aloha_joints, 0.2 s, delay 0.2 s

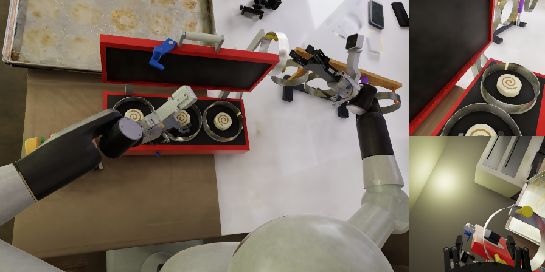R joints 82 62 -81 -53 128 56 55, 569 -302 306, 45 87 19, 42 -2 -91, 69. L joints 86 125 -79 -114 -88 28 0, 447 12 111, 42 -70 -58, -86 -51 -1, 54. Camera 153 203 864, 29 -31 -91, -11 -95 29
[1.501, 2.188, -1.387, -1.989, -1.537, 0.486, -0.001, 0.77, 1.434, 1.088, -1.418, -0.930, 2.238, 0.983, 0.961, 0.99]

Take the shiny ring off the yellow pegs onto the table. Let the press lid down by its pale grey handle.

[1.522, 2.188, -1.416, -1.984, -1.532, 0.503, -0.006, 0.99, 1.434, 1.088, -1.418, -0.930, 2.238, 0.983, 0.961, 0.99]
